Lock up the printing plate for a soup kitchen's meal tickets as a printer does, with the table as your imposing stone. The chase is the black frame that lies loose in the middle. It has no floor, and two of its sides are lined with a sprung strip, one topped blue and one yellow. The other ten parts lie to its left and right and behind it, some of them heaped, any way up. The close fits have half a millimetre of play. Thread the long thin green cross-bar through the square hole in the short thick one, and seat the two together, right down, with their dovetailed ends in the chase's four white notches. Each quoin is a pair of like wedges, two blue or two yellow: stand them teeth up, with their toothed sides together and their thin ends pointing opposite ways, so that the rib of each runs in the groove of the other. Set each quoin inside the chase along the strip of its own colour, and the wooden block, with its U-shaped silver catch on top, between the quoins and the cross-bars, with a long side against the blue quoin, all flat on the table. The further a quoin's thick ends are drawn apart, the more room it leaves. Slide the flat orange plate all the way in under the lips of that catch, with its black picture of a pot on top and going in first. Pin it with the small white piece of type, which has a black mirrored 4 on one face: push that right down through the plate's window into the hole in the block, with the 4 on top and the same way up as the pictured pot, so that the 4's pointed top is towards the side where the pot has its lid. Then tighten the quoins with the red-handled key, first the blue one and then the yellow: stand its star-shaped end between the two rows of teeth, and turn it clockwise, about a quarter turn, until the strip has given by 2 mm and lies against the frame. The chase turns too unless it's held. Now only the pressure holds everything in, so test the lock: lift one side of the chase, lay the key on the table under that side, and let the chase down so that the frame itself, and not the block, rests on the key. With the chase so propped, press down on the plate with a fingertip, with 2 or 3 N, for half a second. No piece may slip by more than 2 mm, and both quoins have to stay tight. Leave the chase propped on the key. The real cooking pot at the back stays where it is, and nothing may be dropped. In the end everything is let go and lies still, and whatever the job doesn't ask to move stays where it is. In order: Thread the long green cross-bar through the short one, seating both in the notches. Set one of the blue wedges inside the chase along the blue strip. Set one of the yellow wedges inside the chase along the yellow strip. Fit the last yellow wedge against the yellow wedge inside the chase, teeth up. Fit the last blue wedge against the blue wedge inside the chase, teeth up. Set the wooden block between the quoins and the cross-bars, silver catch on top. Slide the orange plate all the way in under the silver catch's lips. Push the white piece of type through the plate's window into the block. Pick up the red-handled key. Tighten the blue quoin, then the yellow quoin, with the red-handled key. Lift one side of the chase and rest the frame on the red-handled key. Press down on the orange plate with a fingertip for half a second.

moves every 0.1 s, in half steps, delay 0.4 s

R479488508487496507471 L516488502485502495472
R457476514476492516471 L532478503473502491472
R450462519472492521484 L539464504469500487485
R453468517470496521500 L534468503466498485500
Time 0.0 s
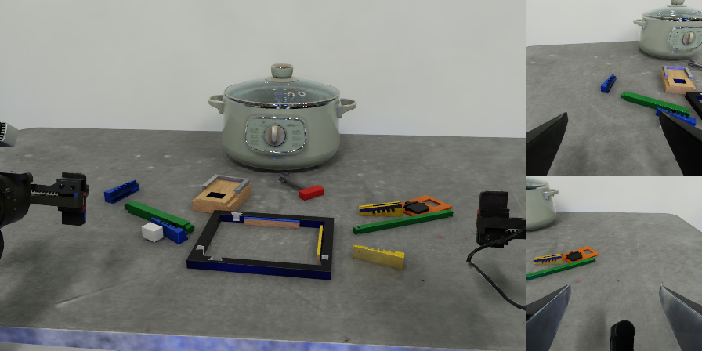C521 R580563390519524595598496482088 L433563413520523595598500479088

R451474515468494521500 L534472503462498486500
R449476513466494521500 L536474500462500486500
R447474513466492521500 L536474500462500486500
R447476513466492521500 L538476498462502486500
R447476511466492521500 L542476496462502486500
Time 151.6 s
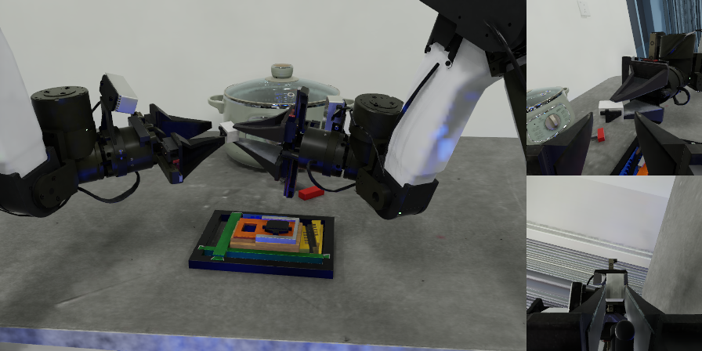C521 R489550422404491528497597522018 L490546419591494542542523412040

hold
hold
hold
L504500504
L509500507
L511500507
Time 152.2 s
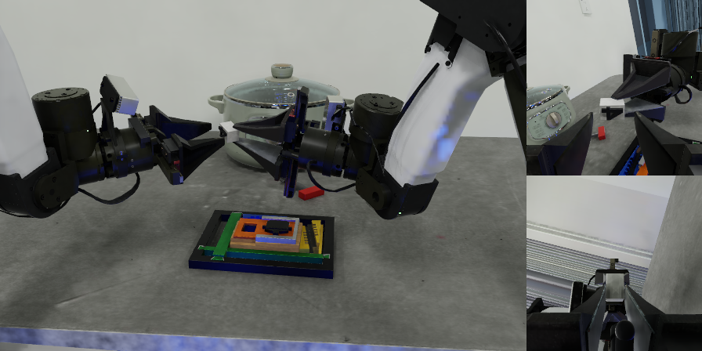C521 R489550422404491528497597522018 L490547420590495543543523413040

L511500509
L511502509
L511504509
L507504505
hold
L500502500498498502477
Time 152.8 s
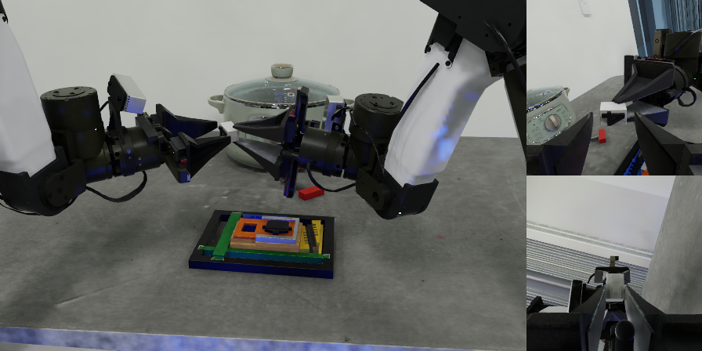C521 R489550422404491528497597522018 L492547421590494543543523413040

L500502500498498502477
L500500500500498500488
L500500500500500500491
L498500500500500500491
L498500500500500500491
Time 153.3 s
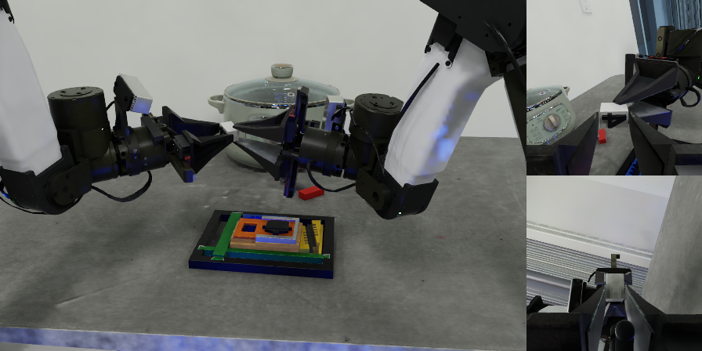C521 R489550422404491528497597522018 L493547422590495543543523413027

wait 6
R500500500500500498514
R500500500500500498511
R500500498500500500507
hold
hold
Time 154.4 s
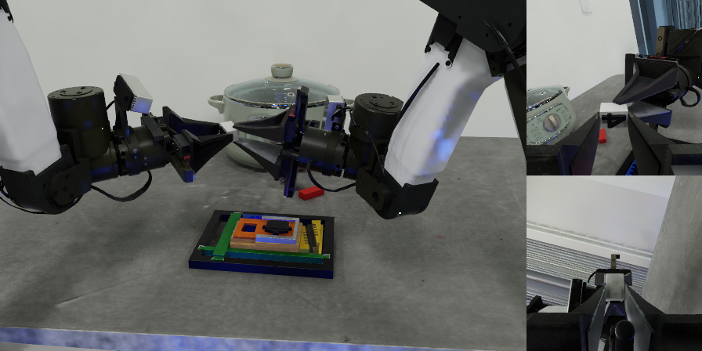C521 R489550422404491528497597522019 L493547422590495543543523413026

hold
hold
hold
R506502499
R512502499
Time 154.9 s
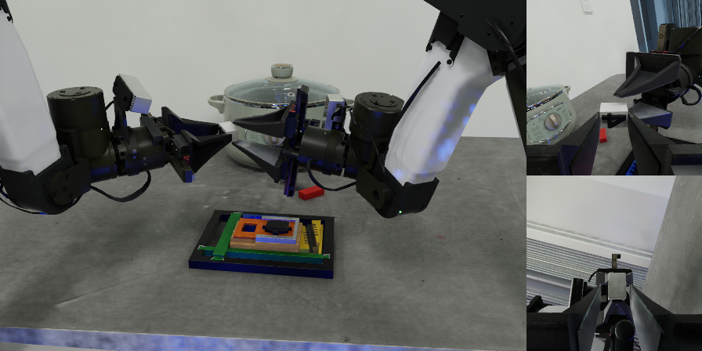C521 R489550422404491528497597522028 L493547422590495544543523413026

R521502494
R525502491
R543502486 L487500491
R557504482 L474502484
R555506487497504488500 L483508488497502512490
R545504491492508477500 L501514492492506523490
R538510494489510469500 L510526495489508531490
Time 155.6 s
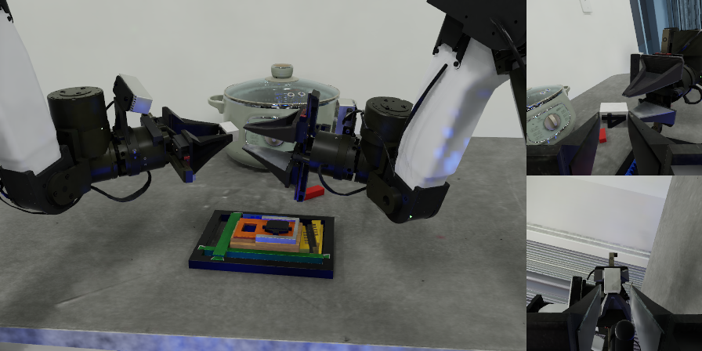C521 R493551421405492529498598521028 L493547422590495544544523413026

R536522496487510467500 L510534497485508536490
R536526496487510467500 L510536495486508538490
R538524496487510467500 L509536493486508540490
R542524498486512465500 L510538495486508540490
R544522498486512463500 L510536495486508542490
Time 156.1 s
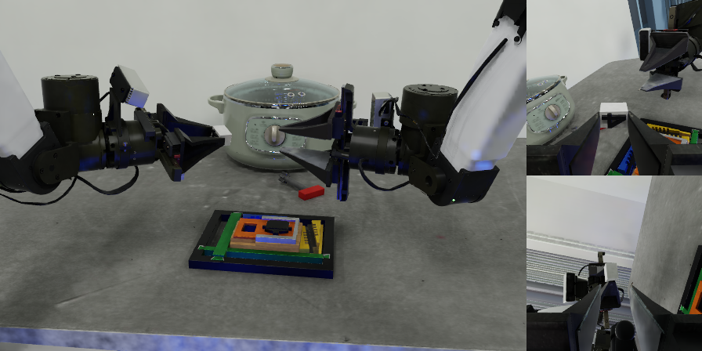C521 R506552418406506534512598516028 L491550421590509542539525411026

R546522495486514461500 L507536493486510542490
R548522493484514461500 L507532493486510542490
R550522495484514461500 L507534493486508540490
R552522495484514459500 L505534491486508540490
R552520493484512459500 L505532491486508542490
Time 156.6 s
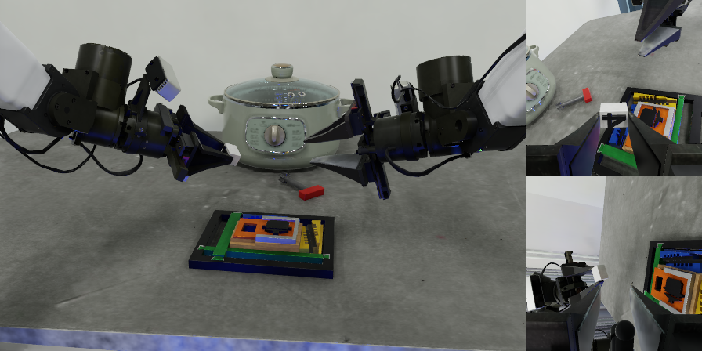C521 R516555417415534540538592503028 L494558420585540534525526407026

R554518493484512459500 L505530493486508542490
R553518491486514461500 L505532493484508540490
R553518491486514461500 L503532492484508540490
R554516493486514461500 L503530492486508540490
R554514493484514459500 L503528492486510540490
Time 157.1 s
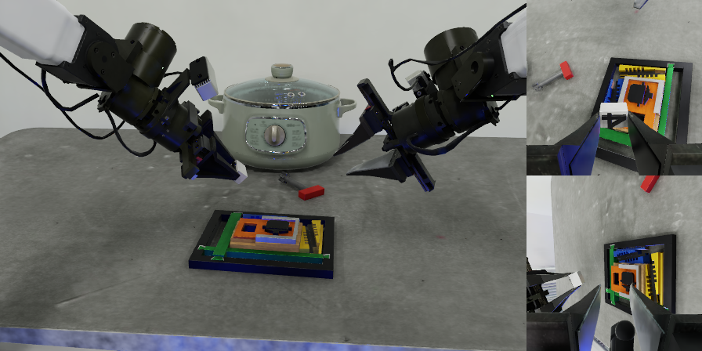C521 R527559416434563542564576486028 L496567418569568524512522403025

R555516490484514459500 L503528492486508540490
R555514490484514459500 L503528492484508540490
R553514491484512461500 L503528490484508540490
R551512491486512463500 L501526490486508538490
R535508490489508475500 L497520490488506525490
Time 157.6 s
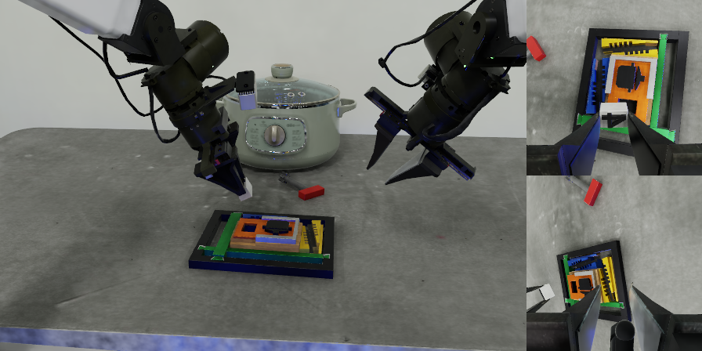C521 R540563415462584539581551470028 L497575417545589512500514401025

R529504493492508479500 L497516492490504521490
R528502495492508481500 L499514494490504519490
R528502495494508480500 L501514494492504519490
R523502494494506482500 L499514492492504517490
R520500494495506486500 L497512494493502513490
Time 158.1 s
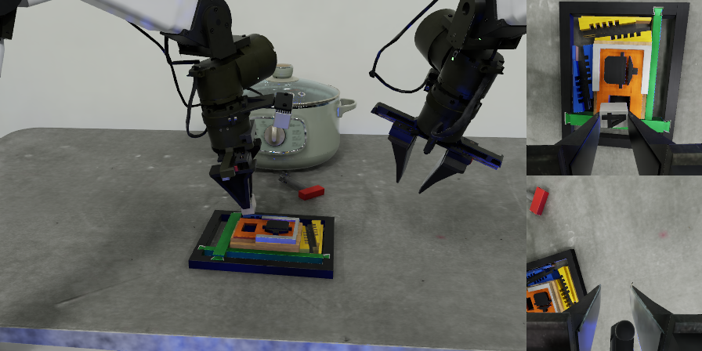C521 R550566413487594532588526459028 L496581416520598503492504400025

R520500496495506486500 L499512492491502513490
R520500496495506486500 L501510492491502513490
R520500496495506486500 L499510492491502513490
R514498497497504490500 L497508494495500509490
R508496497499502494500 L497506494496500504490
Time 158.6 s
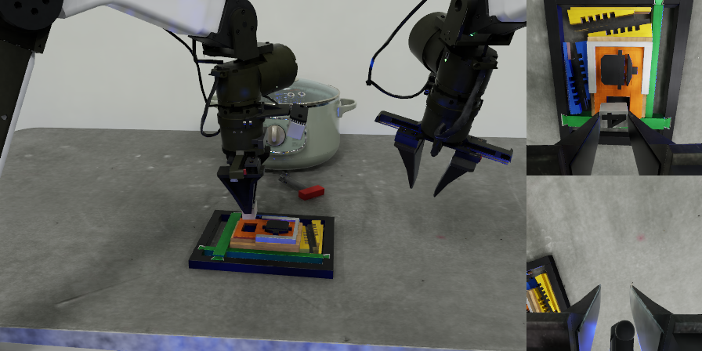C521 R554567412499596527588513455028 L496583415508600499489500401025

R504496498 L497504494
R504496498 L497504494
R504496498 L498504496
R504496498 L500504496
R502496498 L500504498
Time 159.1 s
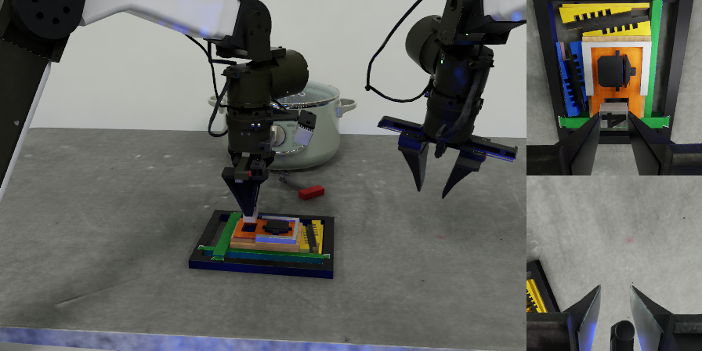C521 R557567412505597525588507453028 L496584415502600497487497401025

hold
hold
hold
hold
L500508500
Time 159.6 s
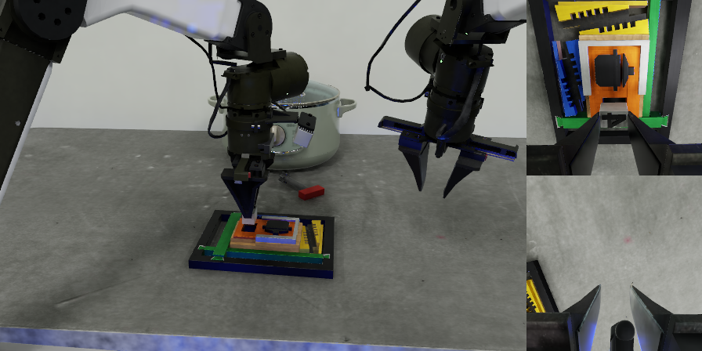C521 R557567412507597525588506453028 L496585414501600496487496401025

L498516498
L498516498498500498490
L500510500
L502508502
L502506500
L502506500
L502504502
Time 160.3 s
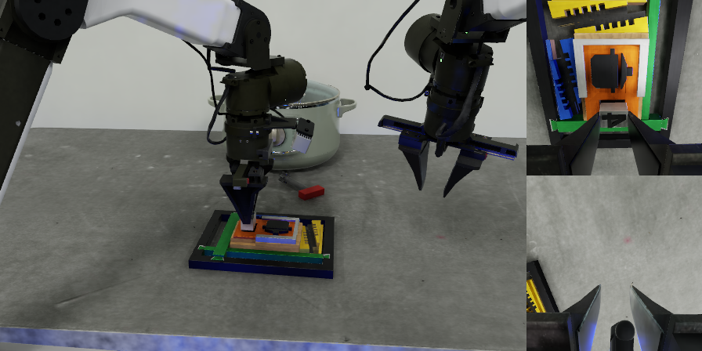C521 R557567412507597525588506453028 L495587414501600494488495401025

L500504502
hold
L498502500
L500502498
L500500496
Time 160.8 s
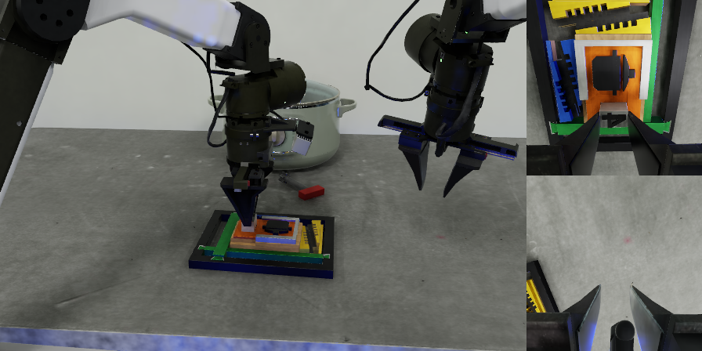C521 R557567412507597525588506453028 L495588414502600494488494401025

L502500498
L504498500
L502498502
L500500500
L500502500
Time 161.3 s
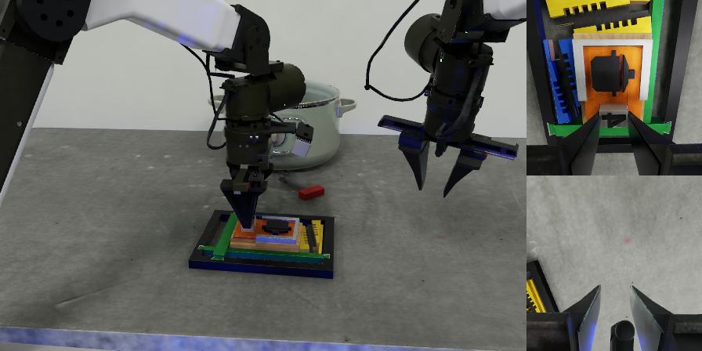C521 R557567412507597525588506453028 L495589414502600494488494401025

L500504500
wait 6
L500504500
L500508500
L500506500
hold
L500502500502500500514
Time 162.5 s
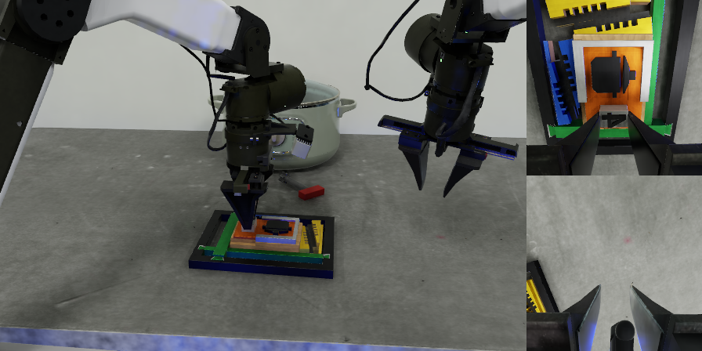C521 R557567412507597525588506453028 L495589414502600494488495401025

L500502500502500500506
hold
hold
hold
hold
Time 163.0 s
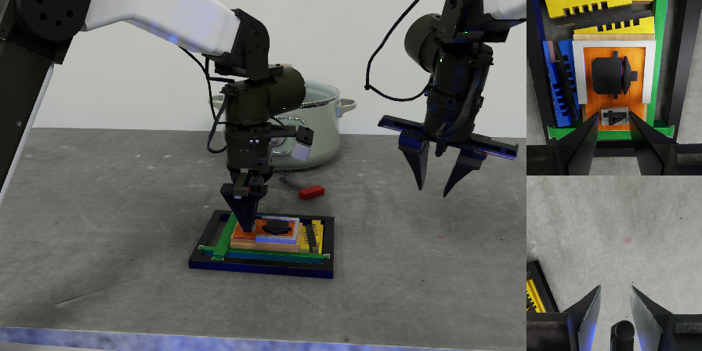C521 R557567412507597525588506453028 L496590414502600495488496401031

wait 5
R484506522504486498530 L500490500
R466514546510470497530 L500480500
R456518561514460497517 L500478500
R454518563516458496500 L502480504
R452516563516458498500 L482480506504484496500
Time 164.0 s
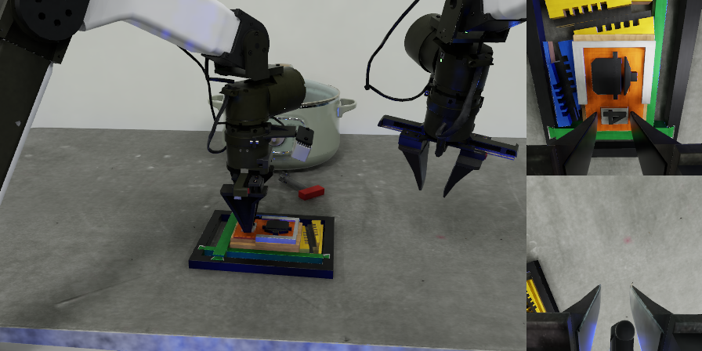C521 R557567412507597525588506453034 L496590414502600495488496401031

R450516563514458499500 L463476508507468493500
R450516563514458499500 L451474511511458491500
R450518561514456499500 L451476513511456491500
R450516561514456499500 L451476515513456493500
R450516563516456498500 L451478517513454493500
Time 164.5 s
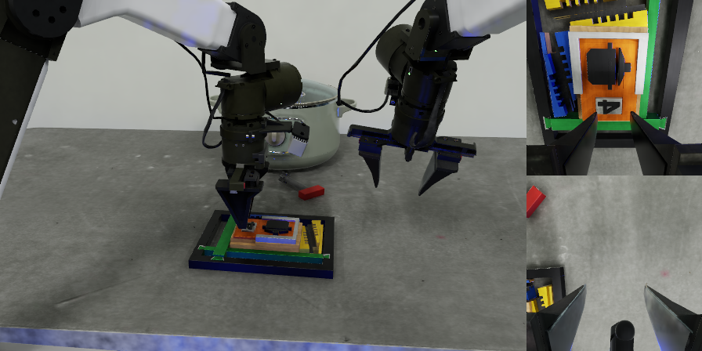C521 R547571425501594535598506481057 L492587413502600494493494400031

R450516561516456498500 L451476517513454493500
R450518561514456499500 L449476517513454493500
R448518559514456499500 L449476517513456493500
R448518559514456499500 L449476517513456493500
R447518557514456497500 L447476517513454493500
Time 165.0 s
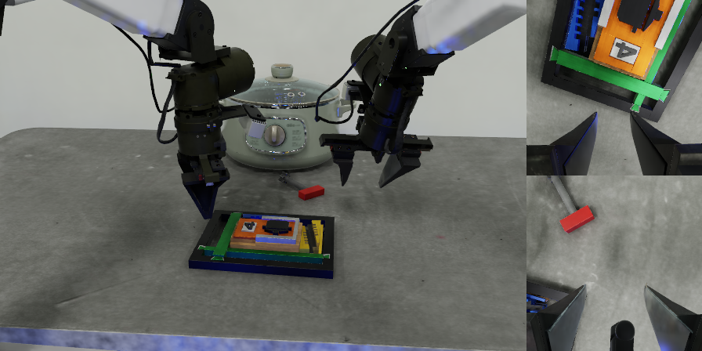C521 R537575440491590543599504513057 L480584415507600502527500404031

R449518557514458499500 L447476515513456493500
R465514534510472499500 L467480515512470495500
R474510523506478501500 L469480515512470495500
R476508520506482501500 L463480514512468495500
R481510514502484502500 L465480515512472497500
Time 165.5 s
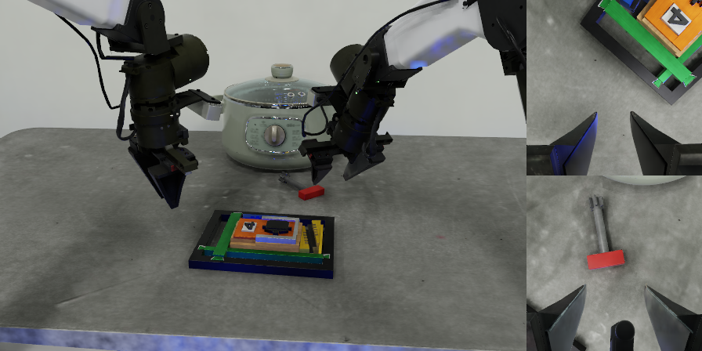C521 R526579455479586547590498544057 L467580417509599511558503419031

R488508505500490502500 L473482515510476497500
R490504501500494502500 L475484515510478497500
R494506501 L475482513510478497500
R494506501 L479482512510482497500
R494506501 L481484514510484499500
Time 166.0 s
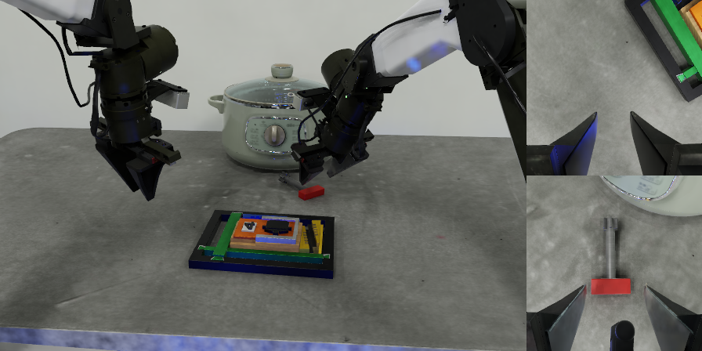C521 R521581460474584548583494556057 L458578418509598517575505434031

R494506501 L487486513508490499500
R494504501 L487486513508490499500
R496502500 L485486514508488499500
L483484514510486499500
L487486511508490499500
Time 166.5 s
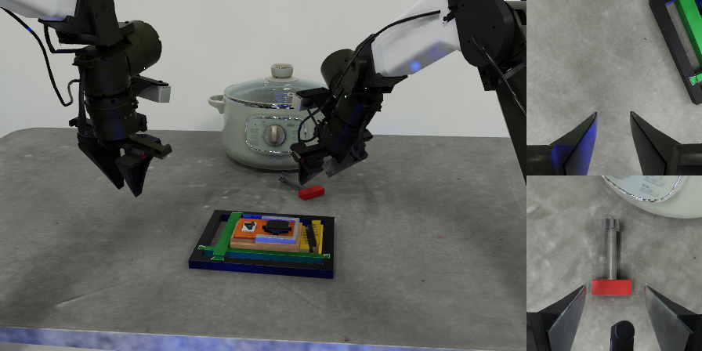C521 R521581460473584548582494557057 L454576419508598520583504445031

L493486513508494499500
L495488513508496499500
L497488510506496499500
L497488512506498499500
L497488512506498501500
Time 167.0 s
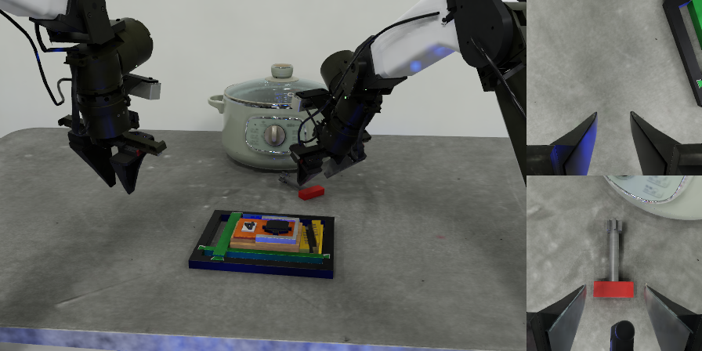C521 R520581460472583547582495557057 L451575420507597522587504450031

L499490510506498501500
L501492506
L500496504
hold
hold
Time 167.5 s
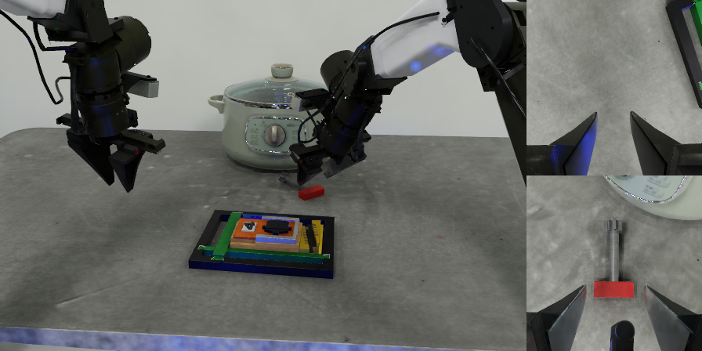C521 R520581460472583547582495557057 L450575420507597523587505452031

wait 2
R500518500 L525488493505514489493
R500534502 L551476487508526479493
R500534500 L568474481509534473500
R500522502 L570478479509536473500
R500506504 L570482477509536473500
L570482479509536473500
